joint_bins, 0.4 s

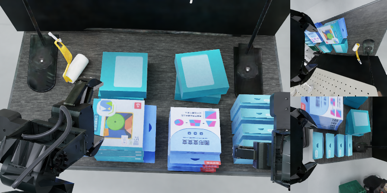R joints -23 -53 49 -106 -105 37 -59, 410 -235 91, 37 -1 -93, -2 -100 0, 106. L joints -4 38 -34 -135 128 -39 60, 439 119 261, 65 -37 -66, 71 -2 70, 106. Camera 163 29 907, 42 1 -91, 2 -100 0

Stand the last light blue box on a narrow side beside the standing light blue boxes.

181 105 121 77 195 66 141 255 128 128 128 128 128 128 128 255
